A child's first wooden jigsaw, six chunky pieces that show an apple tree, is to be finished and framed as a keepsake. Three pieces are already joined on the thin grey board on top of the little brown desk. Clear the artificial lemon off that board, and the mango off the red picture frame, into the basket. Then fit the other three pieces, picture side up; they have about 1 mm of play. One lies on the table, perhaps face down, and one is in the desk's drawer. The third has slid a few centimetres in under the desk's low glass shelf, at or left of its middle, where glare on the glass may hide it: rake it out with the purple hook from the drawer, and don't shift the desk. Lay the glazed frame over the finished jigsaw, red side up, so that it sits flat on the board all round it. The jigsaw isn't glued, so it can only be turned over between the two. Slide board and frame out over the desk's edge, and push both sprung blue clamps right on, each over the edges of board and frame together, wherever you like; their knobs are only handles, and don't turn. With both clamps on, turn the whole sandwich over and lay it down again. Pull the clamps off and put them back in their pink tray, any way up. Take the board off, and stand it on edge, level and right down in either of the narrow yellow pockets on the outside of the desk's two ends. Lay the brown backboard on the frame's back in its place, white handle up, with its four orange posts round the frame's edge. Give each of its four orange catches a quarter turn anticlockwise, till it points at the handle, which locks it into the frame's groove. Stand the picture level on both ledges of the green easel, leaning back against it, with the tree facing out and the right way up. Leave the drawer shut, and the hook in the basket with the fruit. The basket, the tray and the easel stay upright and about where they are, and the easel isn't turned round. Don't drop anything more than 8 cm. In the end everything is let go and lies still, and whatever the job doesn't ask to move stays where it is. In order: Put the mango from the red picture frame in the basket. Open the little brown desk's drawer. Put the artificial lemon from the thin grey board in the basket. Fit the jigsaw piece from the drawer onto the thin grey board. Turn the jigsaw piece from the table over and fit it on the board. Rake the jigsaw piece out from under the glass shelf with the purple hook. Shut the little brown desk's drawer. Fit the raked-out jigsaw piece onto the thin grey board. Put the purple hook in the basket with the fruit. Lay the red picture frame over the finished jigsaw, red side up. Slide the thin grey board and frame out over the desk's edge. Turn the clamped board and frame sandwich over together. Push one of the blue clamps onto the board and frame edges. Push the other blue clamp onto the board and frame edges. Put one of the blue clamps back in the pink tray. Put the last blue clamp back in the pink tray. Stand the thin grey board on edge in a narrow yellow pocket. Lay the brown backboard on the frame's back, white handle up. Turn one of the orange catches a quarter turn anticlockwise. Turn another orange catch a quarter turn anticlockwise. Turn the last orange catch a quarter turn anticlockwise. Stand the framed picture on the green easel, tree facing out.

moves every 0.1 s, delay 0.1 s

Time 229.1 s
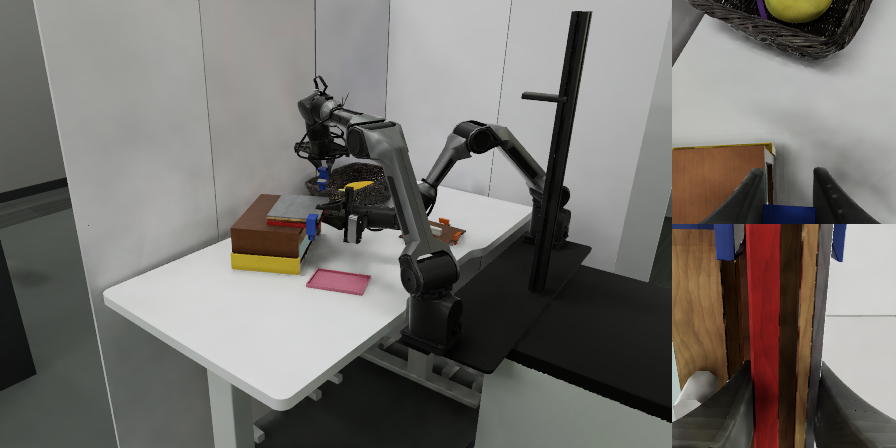C522 R490626579401499517501400500025 L496607606511583554597503476021

L481497473
L478496467503501502490
L481495475503500502490
L481496474
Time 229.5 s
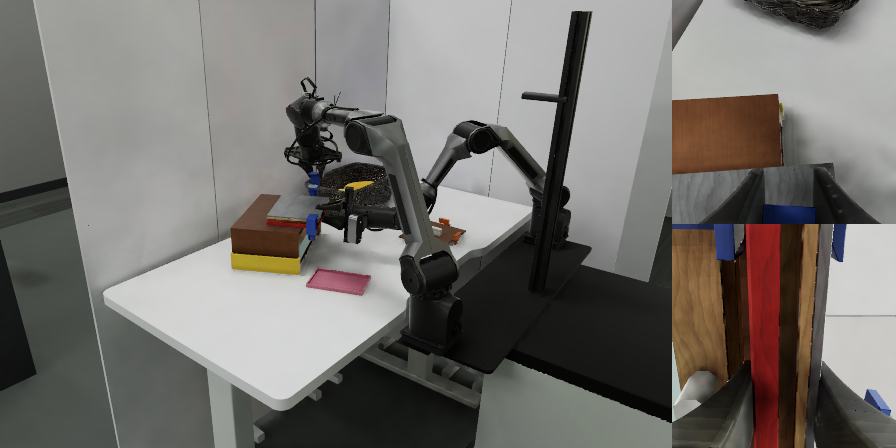C522 R490626579401499517501400500025 L491607598512583554597502476021

L480497471502500501490
L479498466
L483497474
L488497471501499500490
